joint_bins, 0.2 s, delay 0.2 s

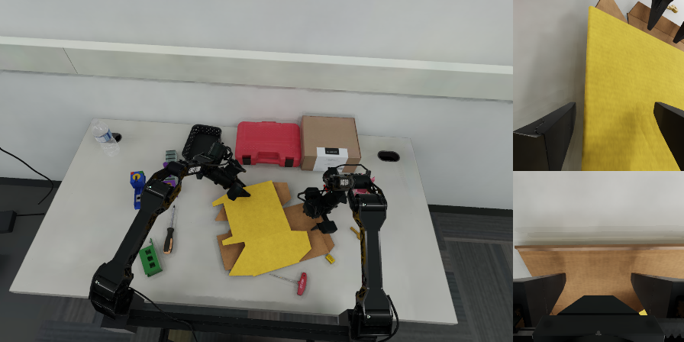R joints 6 153 94 -39 -24 -108, 390 -223 21, -17 39 -90, -93 -38 1, 76. L joints -19 165 116 -24 48 29, 468 38 65, -4 -78 -63, -81 -34 48, 61. Camera -138 -41 1136, 55 3 -84, 9 -100 2

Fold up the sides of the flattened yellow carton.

128 129 128 129 128 128 238 127 129 129 129 128 127 192
